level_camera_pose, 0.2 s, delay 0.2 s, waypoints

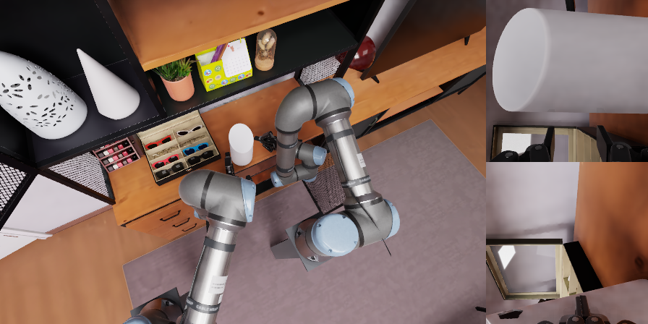R 67 998 544, -86 27 43, 18 95 -25, 0. L -68 1000 447, -14 13 98, 8 99 -12, 44. Camera 644, 0 92 39, 100 0 0
R517750386414527543518595475000 L483750362486513598508599488044

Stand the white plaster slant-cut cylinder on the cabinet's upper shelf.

R515750386414529543519595474000 L483750363486513598508599488044
